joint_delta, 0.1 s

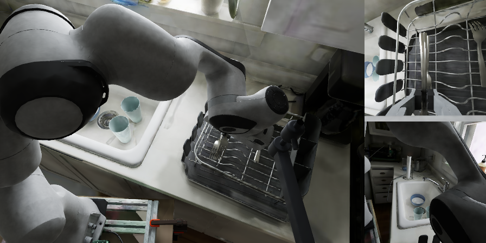R joints -45 21 -21 -120 30 128 -18, 262 -484 149, 19 23 -95, -37 -88 -29, 7. Camera -113 -349 848, 51 2 -86, 4 -100 0

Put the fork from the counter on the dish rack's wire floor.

R467539524511568527433494
